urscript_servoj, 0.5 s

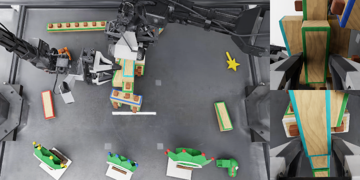R joints -24 34 -24 7 80 -108, 182 12 109, -14 3 -99, 12 99 2, 32. L joints 34 25 53 40 -81 71, 112 51 111, -10 -100 -1, -20 3 -98, 31. Camera -156 -1 806, 29 0 -96, 0 -100 0
servoj([-0.4201, 0.5959, -0.4106, 0.1165, 1.4039, -1.8872]) # right
rq_move(111) # right
servoj([0.5858, 0.4400, 0.9227, 0.7047, -1.4129, 1.2404]) # left
rq_move(115) # left

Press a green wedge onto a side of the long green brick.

servoj([-0.4079, 0.5947, -0.4068, 0.0912, 1.4033, -1.8946]) # right
rq_move(44) # right
servoj([0.5740, 0.4327, 0.9302, 0.6789, -1.4080, 1.2639]) # left
rq_move(70) # left
